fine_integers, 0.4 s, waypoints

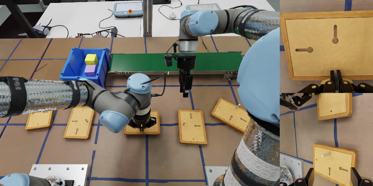R 403 -174 150, -59 0 -81, 81 0 -59, 61. L 274 17 50, -7 0 -100, 2 -100 0, 7. Camera 3 -7 746, 56 4 -83, 2 -100 -4
40348,-17374,15045,-18642,-18561,6096,6136,27413,1735,5007,-31380,-278,1042,707

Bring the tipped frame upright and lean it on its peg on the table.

39838,-15551,14850,-18793,-18543,6049,6160,25483,1721,6448,-30958,-232,-5490,0
